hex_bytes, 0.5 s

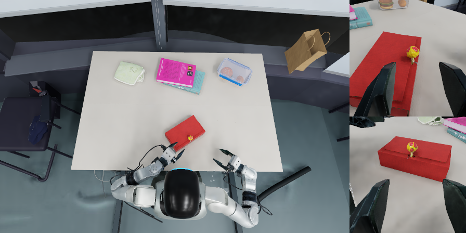R 235 957 127, -81 17 56, 57 1 82, 54. L 36 946 166, 70 26 67, 69 -2 -72, 45. Camera 1079, 1 94 33, 100 -1 0

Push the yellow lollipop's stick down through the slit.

done
